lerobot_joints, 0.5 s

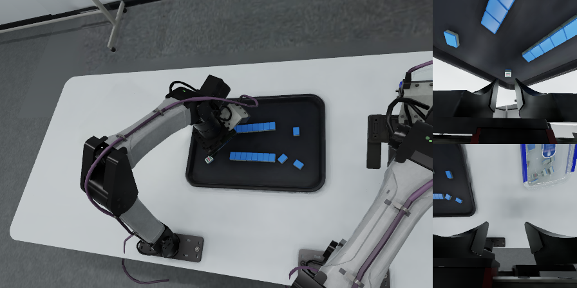R joints -31 70 69 -64 -14 -27, 224 -336 185, 48 -1 -88, -1 -100 0, 86. L joints -24 105 75 -59 -3 24, 286 130 55, 3 4 -100, -74 -67 -5, 38. Camera -12 -196 837, 35 35 -87, 13 -94 -32
{"right_j1.pos": -31.2, "right_j2.pos": 69.5, "right_j3.pos": 68.6, "right_j4.pos": -64.2, "right_j5.pos": -14.2, "right_j6.pos": -27.3, "right_grip.pos": 99, "left_j1.pos": -23.7, "left_j2.pos": 105.1, "left_j3.pos": 75.1, "left_j4.pos": -59.1, "left_j5.pos": -2.8, "left_j6.pos": 24.2, "left_grip.pos": 43}

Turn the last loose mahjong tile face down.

{"right_j1.pos": -31.1, "right_j2.pos": 69.6, "right_j3.pos": 68.6, "right_j4.pos": -63.5, "right_j5.pos": -14.9, "right_j6.pos": -27.4, "right_grip.pos": 100, "left_j1.pos": -23.1, "left_j2.pos": 108.1, "left_j3.pos": 74.9, "left_j4.pos": -59.3, "left_j5.pos": -2.7, "left_j6.pos": 24.3, "left_grip.pos": 44}
